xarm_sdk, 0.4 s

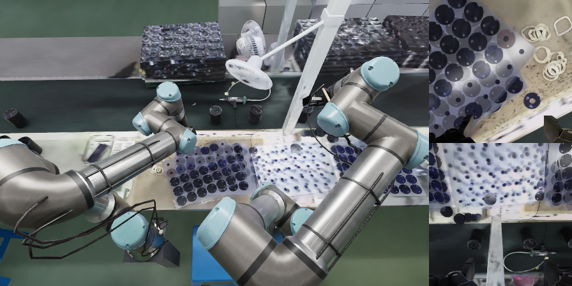R 368 -366 425, 48 0 -88, 3 100 1, 88. L 420 155 184, 11 -2 -99, 48 88 3, 88. Camera -178 16 1039, 54 -1 -84, -2 -100 0
right.set_servo_cartesian([367.7, -365.9, 424.8, 179.3, 28.4, 178.0])
right.set_gripper_position(850)
left.set_servo_cartesian([419.7, 154.8, 184.5, 178.2, 6.1, 151.0])
left.set_gripper_position(850)

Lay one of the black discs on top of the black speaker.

left.set_servo_cartesian([437.2, 66.7, 87.1, 180.0, -0.2, 142.6])
